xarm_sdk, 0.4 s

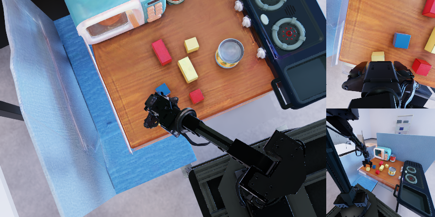R 234 164 57, 0 0 -100, 36 -93 0, 51. Camera 149 188 956, 11 -4 -99, -34 -94 0
arm.set_servo_cartesian([233.5, 163.9, 56.9, -180.0, 0.0, 21.0])
arm.set_gripper_position(836)

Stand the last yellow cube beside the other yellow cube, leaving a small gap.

arm.set_servo_cartesian([232.1, 168.3, 54.5, -180.0, 0.0, 21.8])
arm.set_gripper_position(844)
